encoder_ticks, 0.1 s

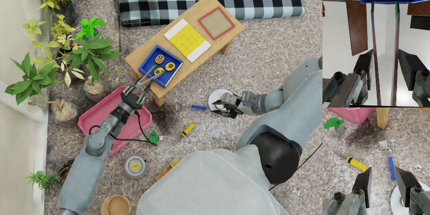R joints -107 -10 -11 112 55 30 12, 203 -353 190, 52 37 -77, 58 -82 -1, 32. L joints 30 -63 43 -81 140 19 -19, 428 -204 331, 24 -97 0, 97 24 -1, 32. Camera 96 18 1436, 19 -16 -97, -65 -76 0
833,1930,1923,3317,2676,2387,2190,32,2391,1326,2542,1132,3638,2269,1827,32

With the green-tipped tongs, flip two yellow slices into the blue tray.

833,1930,1923,3317,2676,2387,2190,32,2391,1329,2540,1127,3638,2267,1831,30
